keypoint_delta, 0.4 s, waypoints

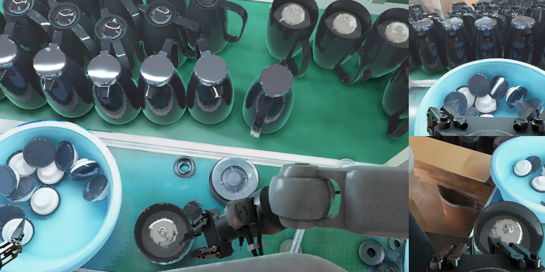R -38 869 78, -61 77 -21, -32 0 95, 26. L -411 856 137, 6 57 82, 99 4 -11, 89. Camera 1087, 0 94 35, 100 0 0

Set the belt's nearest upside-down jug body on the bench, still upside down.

R521476508507499475490498527
